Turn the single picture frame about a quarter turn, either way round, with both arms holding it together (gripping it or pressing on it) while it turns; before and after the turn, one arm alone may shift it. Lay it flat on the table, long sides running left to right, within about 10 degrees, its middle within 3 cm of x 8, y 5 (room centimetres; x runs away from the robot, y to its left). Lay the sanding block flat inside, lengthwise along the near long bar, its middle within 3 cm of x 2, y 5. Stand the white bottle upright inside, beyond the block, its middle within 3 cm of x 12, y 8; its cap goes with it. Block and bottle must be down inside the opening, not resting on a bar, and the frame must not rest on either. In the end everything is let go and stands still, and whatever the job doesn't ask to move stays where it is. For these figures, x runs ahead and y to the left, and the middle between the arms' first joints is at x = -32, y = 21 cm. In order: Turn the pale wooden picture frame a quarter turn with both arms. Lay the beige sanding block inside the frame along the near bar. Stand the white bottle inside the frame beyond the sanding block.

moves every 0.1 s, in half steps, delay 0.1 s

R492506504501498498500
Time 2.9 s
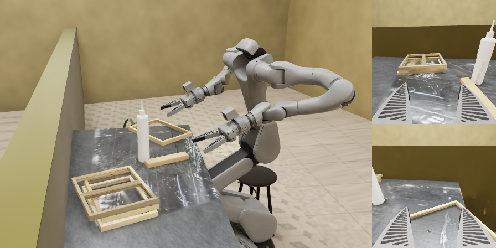C520 R467655741412537470467499595119e592596832 L511652613412534467466502594119e655586606

R485510507499496497500
R469528521502494494491e517524489
R455538530503490491491e512534490
R445536542505488491475
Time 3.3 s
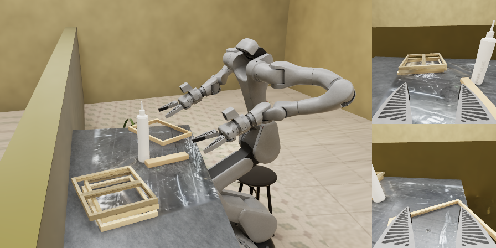C520 R463658742415540465462500593112e592598831 L511652613412534467466502594119e655586606

R447536547505488491479
R465528532504492495492e496528494
R469526533504492495479e498534493
R458526546502488494478
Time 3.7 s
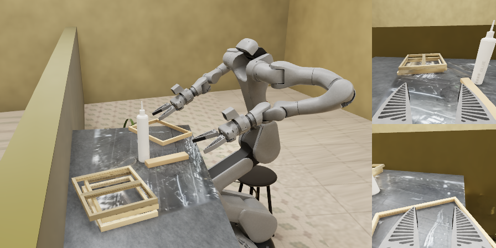C520 R455665749420545460455500589081e590602831 L511652613412534467466502594119e655586606

R469516538501492496491
R478518539503492497486
R473522545503486497484e485516501
R471524562504486495488e483518500
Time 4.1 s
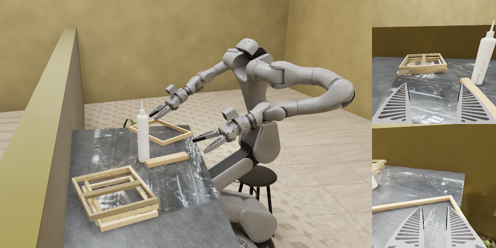C520 R449669756426548454447500585052e587604831 L511652613412534467466502594119e655586606

R470516566503486497500
R477514564503488499500
R482508555502490501500
R486502544502490501500
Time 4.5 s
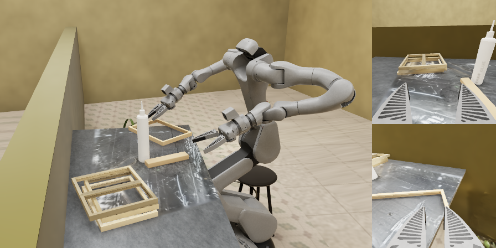C520 R445673768432551447439501579045e584606832 L511652613412534467466502594119e655586606

R491498524
R493498521499496502500
R494498521
R494500523501496503500
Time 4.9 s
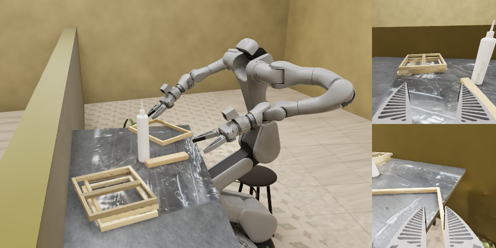C520 R444674774434551444436501577045e582606832 L511652613412534467466502594119e655586606

R496500518
R496498516499496502500
R498498512
R496498511
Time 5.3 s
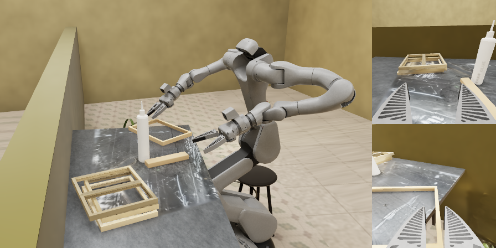C520 R444674777436551443434500575045e581606832 L511652613412534467466502594119e655586606

R497500508500496500500
R497500509
R497498509
R496496505
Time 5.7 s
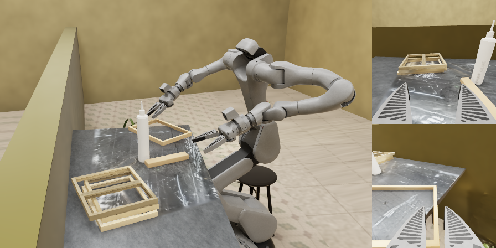C520 R444674779437551442432501574045e581606833 L511652613412534467466502594119e655586606

R497496503
R497496501
R496496501
R496496501
R497496501
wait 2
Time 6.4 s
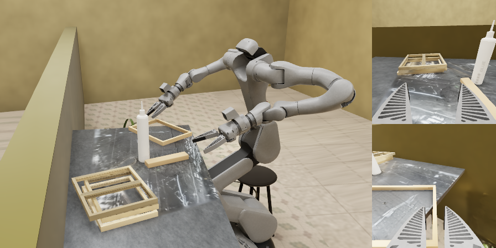C520 R444674780437551442432500574045e580607833 L511652613412534467466502594119e655586605

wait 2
R500514500500500500494 L493502512501504503500
R499526502500500500494 L485502524505506504500
R500538500500500500490 L472502543502510505494e494540498
R497540501500500500493 L464504559501514504494e484552490
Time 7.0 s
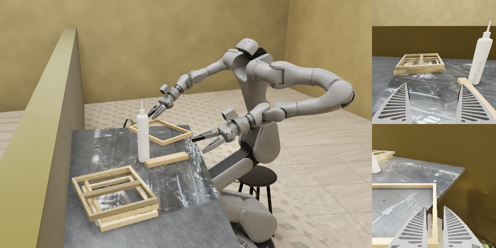C520 R444677780437551441432500573036e580608832 L510654617411533470468500595117e654588604

R496530501 L465496543496514505500
R496518499 L465498545497514503487
R498516499 L464506557499516502487
R500516500 L461506560499516502495
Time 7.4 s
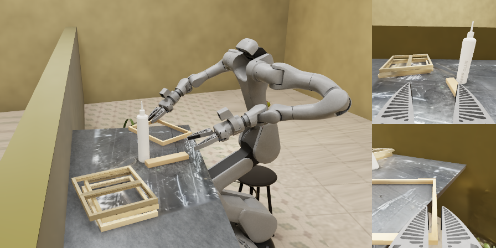C520 R444683780437551441432500573031e578610832 L503654628407531479478500597102e648596601

R500512500 L461510560498516499486
R500506500 L459508562499518497486
R500504500 L461504554499516497494
R500504500500500500477 L462504552499516497491e453534483
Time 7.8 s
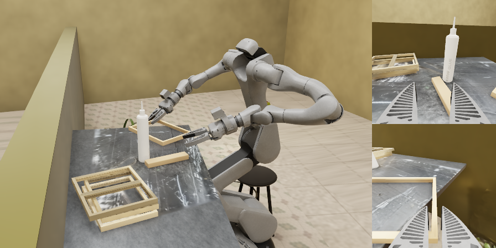C520 R443684780437550441432500573031e578610832 L496657641406533490489499599084e637601595

R500502500500500500477 L460506558499516497491e455542488
R502502501500500500492 L463496542498512499491
R503502499500500500495 L468484524497508503500
R501500498500500500495 L480492520497506501495e497534508
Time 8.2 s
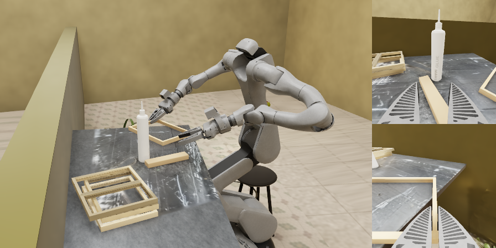C520 R443684780437550441432500573013e578610832 L490660651407536499498499600072e628607592

R500500500500500500495 L486496516498506499500e510538514
R502492501 L484496515500506500495
R502484501 L484500520501506498500
R502484494501498498490 L482504527499508497494
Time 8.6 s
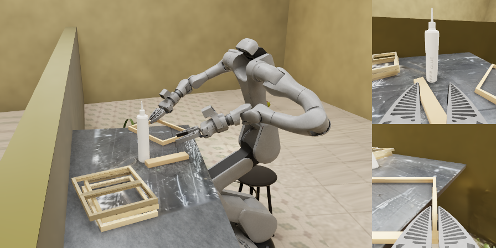C520 R443683780436550441432499573013e578610832 L488660655407537503503499600066e627613593

R504490489501496498490 L476502530499508497495e473540503
R507494475498488499490 L471500532497510497493e468548506
R508496465498482499490 L467498537499512496495
R505496457500480500490 L465496543499512496494
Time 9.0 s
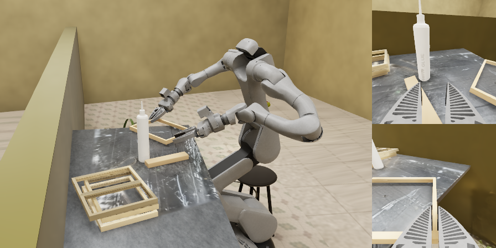C520 R445682777440551438428500569013e576609832 L484663662409541509509499600057e620620593

R505496451500478500490 L463498542498512495500
R506496449499476502490 L460498541495514496500
R506496449499476502490 L457498542496514494500
R506494447499476502490 L458502546496514492500e418560526
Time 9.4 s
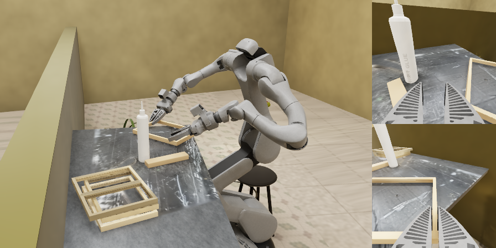C520 R447682767451551429418501557013e569610833 L479666672413547517519499598053e608630594

R507494445501476503490 L454498551496516492500e412558532
R510494444501476503490 L455504558497518490500
R512494445500476500490 L454502558495518490500
R504494465500486500490 L467496533496510494500
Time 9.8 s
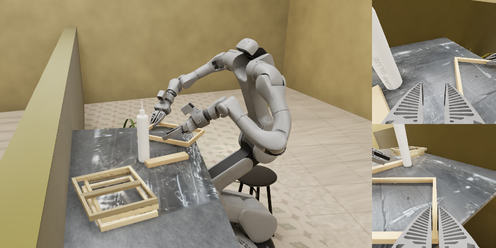C520 R449682756464551422409500542013e561610833 L472669684421555527531499595053e590639599

R502494471499488502490 L465496532496510494500
R507496464497486501490 L466512552496516488500
R505494470497488501490 L467502539496512492500e413468498
R499494478499494502490 L468498535494510494500e416454491
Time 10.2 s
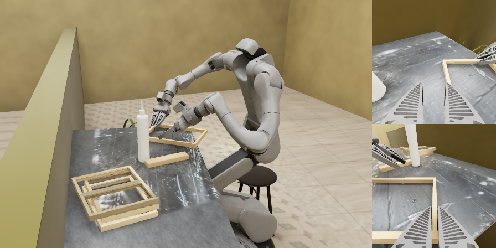C520 R451682750471551419406500533013e556610833 L467671693428561532540499592053e573640603

R499498485500496500490 L464502529492510493500
R502500488e496518494 L464496529496510494500
R501500492498496499490e500522494 L479498522498508495500e449460494
R495496496 L486500521498506495500e453452489
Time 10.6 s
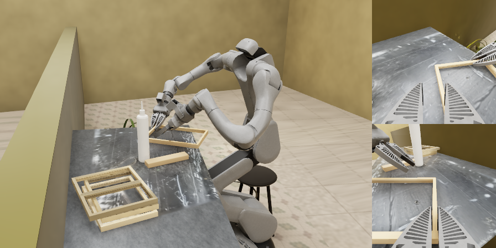C520 R452683747474551418405500530013e554611832 L462673700434567535547499588053e559634604

R491498501 L479496511497504497500
L481496512496504499500
R498500499 L490500516497506497500e467460497
Re508516496 L495502515499504497500e470454489
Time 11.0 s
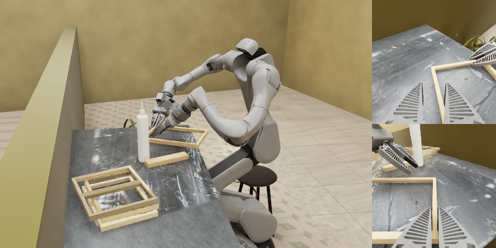C520 R452684747474551418405500530013e554613831 L460674704438569536550500587053e552627604

R498500499e508518495 L484492503498500499500
R496496499 L488496504
R499498497 L491498507499502497500
L495502509e481468495
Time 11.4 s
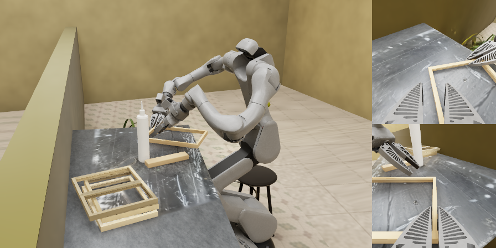C520 R451684747474551418405500530013e554615831 L458674705439571536551500586053e547621603

R501500498 L497502508499504497500e482464491
L490492498
Re505510498 L494496498
Re505510498
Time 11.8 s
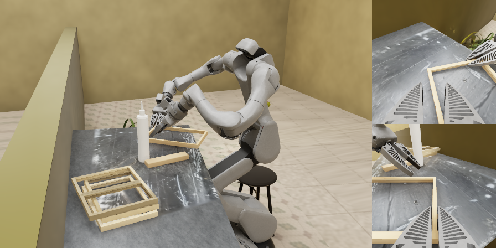C520 R451684747474551418405500530013e554615831 L457674706441572536553500585053e544617603

hold
hold
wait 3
L500512500500500500491
L500524500500500500491
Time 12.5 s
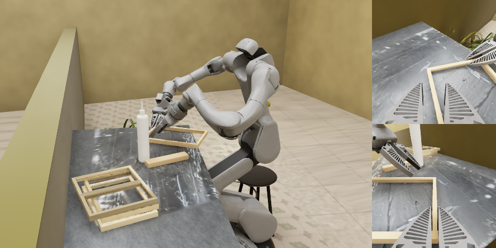C520 R451684747474550418405500530013e555616830 L457675707441572537553500585050e544617603

L499534497499500502489
L499536497500500500493
L501534498
Re506512496 L499520497
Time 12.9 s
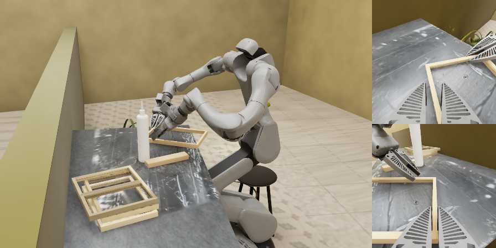C520 R451684747474551418405500530013e555616830 L458681707441572538553500585036e546619603

Re508514496 L499516497
R496498501 L497516497
L499514497
L499508497
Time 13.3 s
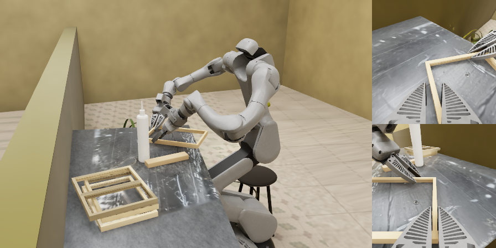C520 R452684747474551418405500530013e555618830 L458684707441572538553499585036e547621603

L497504497
L497502497499498502474
L497500497499498502474
L499498497499500502490e497490497
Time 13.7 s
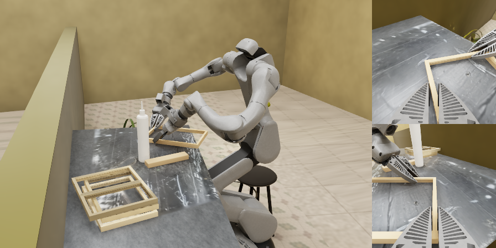C520 R451684747474550417404500530013e555618830 L458684707441572537553499585020e547621603

L500498500499500502493e495488496
R499492502 L496488499499500502493
R499484502e509506499 L498482499500500500493
R499490502e509506499 L498486499
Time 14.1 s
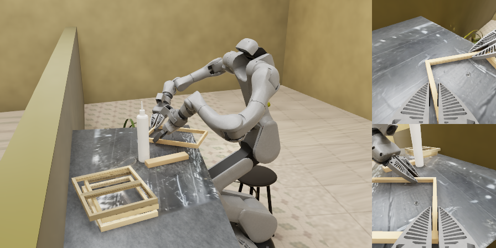C520 R452683747475550417404500529013e555618830 L458684707441572537553499585018e546619602

R497496501 L499492497
hold
hold
R502496505502504501490 L497494501497502501504
R504492508502508501490 L494490504497504501500
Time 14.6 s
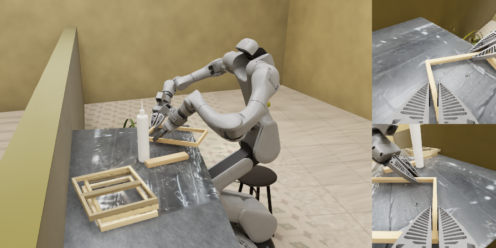C520 R452682747474550418405500530013e557619830 L457682707441571537553499585018e546619602

R509498516500514500490 L490494511500508500490
R513504522500520500490 L488500517500512500490
R518504526501526498490 L482500521500514500490
R523506530501528498490 L482502525498516499490
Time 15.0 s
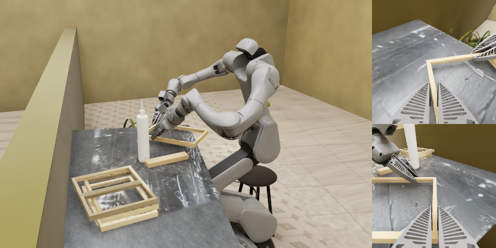C520 R453680750465550421408499540013e566619830 L454681709443571541558500582017e543616603

R526506528501528498490 L482500527498518499490
R527506527501530498490 L481500529500518500490
R527504525500530500490 L483498528500516500490
R530504524498530499490 L485498529500516500490
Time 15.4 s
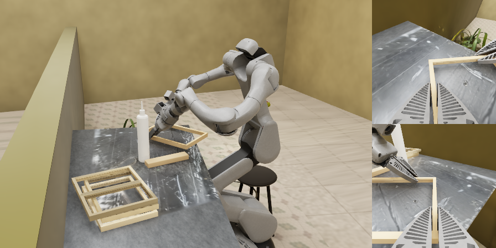C520 R457681754450551430418499558013e582617828 L450682714448571547567500575014e539612606

R530502522500530500490 L485498529500518500490
R531502520501530498490 L485498529500518500490
R531502515501528498490 L485496529500516500490
R532504512499528497490 L485496529499516502490
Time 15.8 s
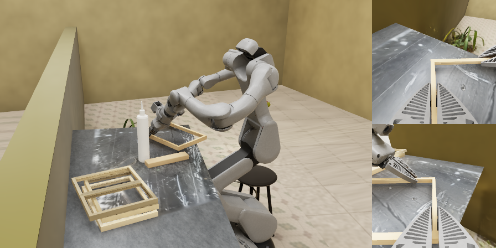C520 R462681758436550442432499573013e598614823 L448682720455572553575499566012e534608608

R533502510498530499490 L485496529499516502504
R533500503500528500490 L484492526499516502500
R532498501500528500490 L486492527501516503500
R530498498498526499490 L486492527501516503500
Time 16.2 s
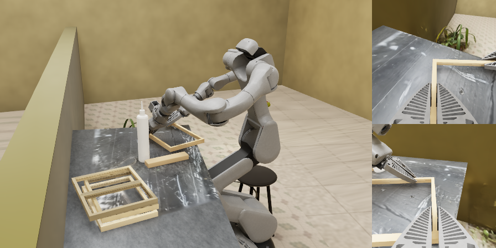C520 R468681760425550456449499586013e611611816 L446682725461572557583499556012e530603612

R532496494498526499490 L489492526501514503500
R529496491498526499490 L489490526501514503500
R527496491498524499490 L491490524501514503505
R526496488498524499490 L491490524501514503500
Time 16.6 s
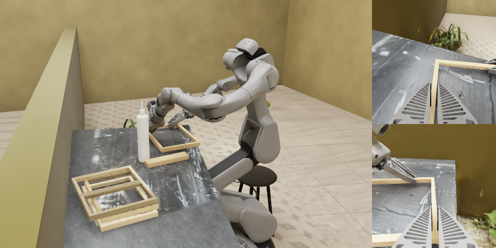C520 R473681760419551471466499594013e620608807 L445683729468572561588499548014e526599616

R526496488498524499490 L492490523501514503500
R524496487498522499490 L494490521501514503500
R520496486498520499490 L495490519501512503505
R518496485498518499490 L494490517501512503500
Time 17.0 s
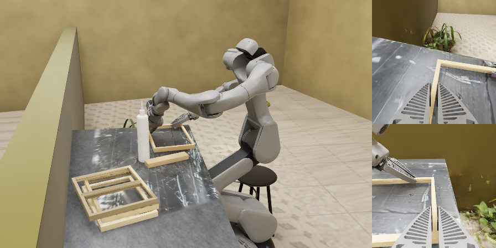C520 R478681758415551486483499598013e625607800 L445683732474572564592499539016e524596620

R517496483497518501490 L494492517501512503500
R515498482497518501490 L494492517501510503500
R511496483497516501490 L493490514501510504506
R511496483498514499490 L495492513501510504500
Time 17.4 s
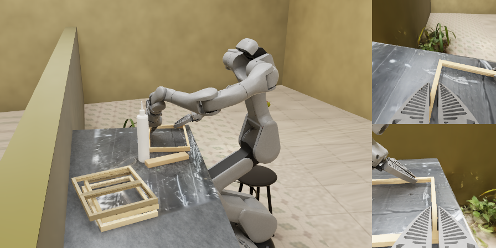C520 R482681756414551497496499600013e628608795 L446682735479572566595498531017e522594623

R508500484498510499490 L496496511501506503500
R505502487497508501490 L495498509501504503500
R502512490e493514502 L496506505
R500520494e491514507 L496510505
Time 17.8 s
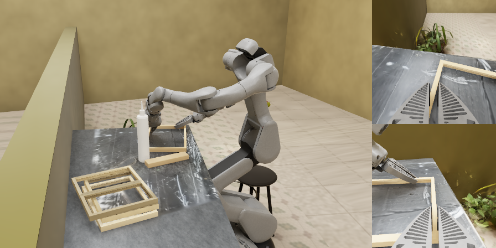C520 R483682754414550504504499600013e628611792 L446683736481572567596499528018e521593624

R502516494 L496506505502500501519
R502508494 L498500506502500501519
R501502496 L501494504500502500512
R501502496 L501490503
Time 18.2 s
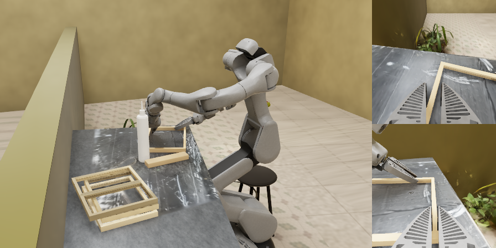C520 R483684754413550504504500600013e627613792 L445684736481572567596499527035e521594625

L499478502e502500494
L499470502e503498491
L504486501
L503488499
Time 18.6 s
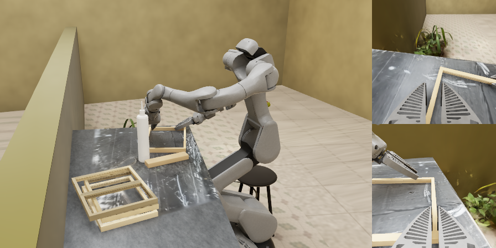C520 R483684754414550503504500600013e627613792 L445679737482571567596499527036e521593624

L501482498
L501480498
L502484501
L500488500
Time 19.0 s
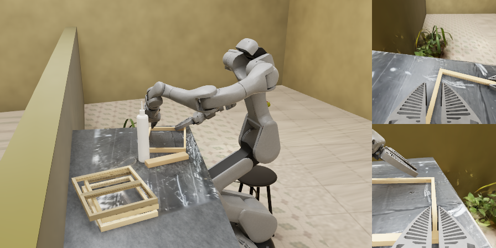C520 R483684753414550503504500600013e627613792 L445676736481572567596500527036e521592624

L502488501
L502488501
L502488501
L502490501
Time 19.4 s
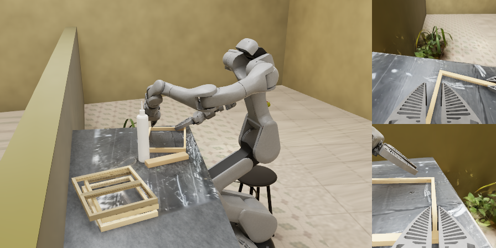C520 R483684753414550503504500600013e627613792 L445674736481572567596500527036e521591624

L502494501
hold
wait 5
L501498496504496501500
L501496492506492502500
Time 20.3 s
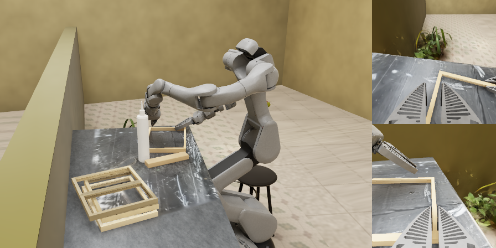C520 R483684753414550503504500600013e627613792 L445672736481571568596500527036e522591622

L504502478508482503500
L506502472509476503500
L511508464509474503506
L512508460511474504506
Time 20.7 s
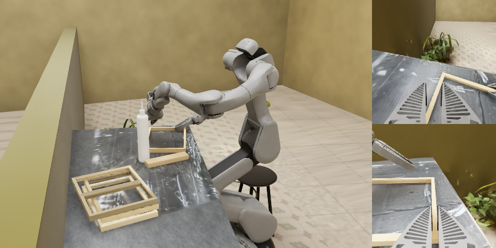C520 R483684753414550503504500600013e627613792 L445670733470566569592501539037e527597614

L516510457511472504509
L516512457509472503507
L518512456509472503510
L518510456509470503508e567564467
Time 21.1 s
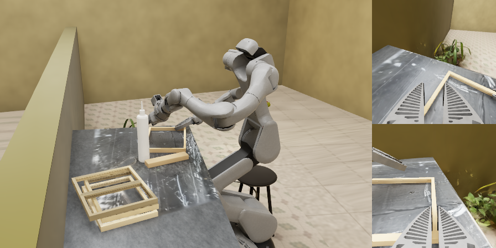C520 R483684753414550503504500600013e627613792 L447669724454559566582501557047e538607604

L519510454509470505512e570564472
L525518454507470505509
L522514451509468505512
L523510449509466505509
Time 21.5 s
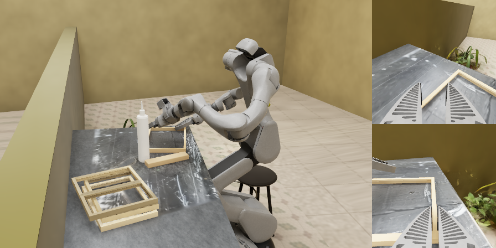C520 R483684753414550503504500600013e627613792 L449669714437553557568501574061e552618598

L524512445507464505513
L525510443507464505509
L526510439505464504512
L528512436505462504508
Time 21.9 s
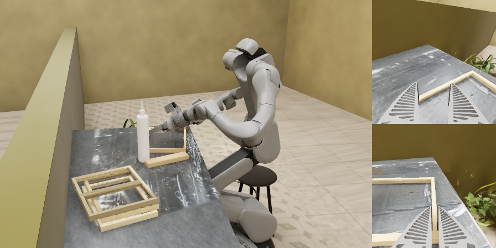C520 R483684753414550503504500600013e627613792 L452669702422547540546501589076e564626596

L526510433505462504509e563552514
L527508431503462503506e562556522
L524514464502478501500
L520510469502482501500
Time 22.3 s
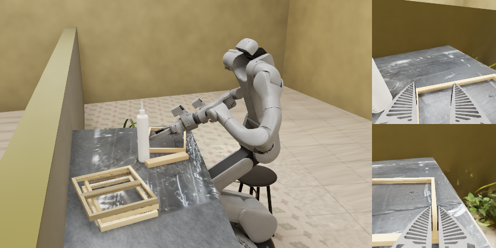C520 R483684753414550503504500600013e627613792 L457671688413544520523501597086e575635598

L515502448501472503500
L516504450501474503500e547550536
L517504466502480501500e556558546
L527518467503480499500
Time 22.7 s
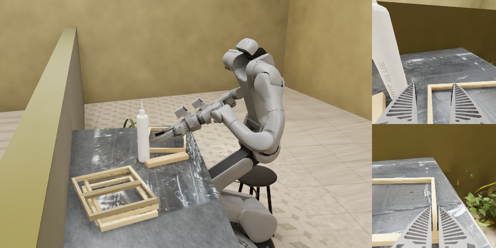C520 R483684753414550503504500600013e627613792 L459670679410542506507501600086e582642603

L526514456503476499500
L529516444501470496500e589578607
L536520443501468496500e585572618
L530522470506478496500
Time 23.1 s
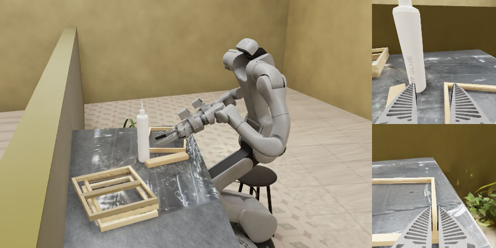C520 R483684753414550503504500600013e627613792 L462670666410541488488502599086e595654617

L527516465506478496500
L523508442501472498500
L523510449501474498500e538522578
L516510474501486496500e528514559
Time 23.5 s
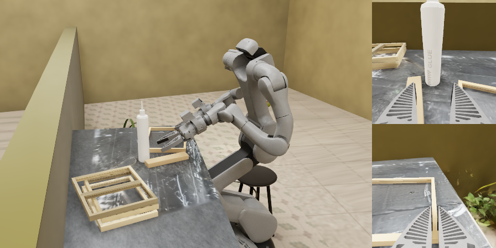C520 R483684753414550503504500600013e627613792 L467672657413542474471500596086e603661631

L515510482501490496500
L513504471501486498500
L512504468501486498500e518506549
L510502474500488500500e521506554
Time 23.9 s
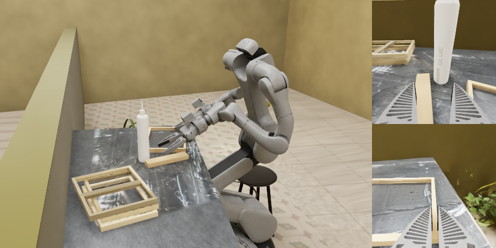C520 R483684753414550503504500600013e627613792 L469673652417544467463500593086e607662639

L511508487503492499500
L509508486501492498500
L507504486501494498500e512502538
L507502486501494498500e515502546
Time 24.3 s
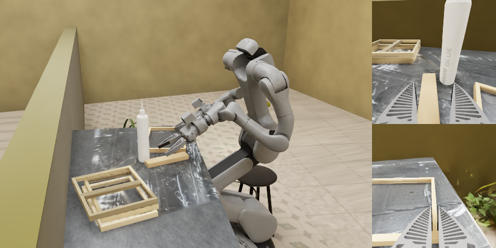C520 R483684753414550503504500600013e627613792 L471673649419544463458500591086e609663646

L508506490501494498500
L507504488500494500500
L507504488e512498536
L506502489e510498536
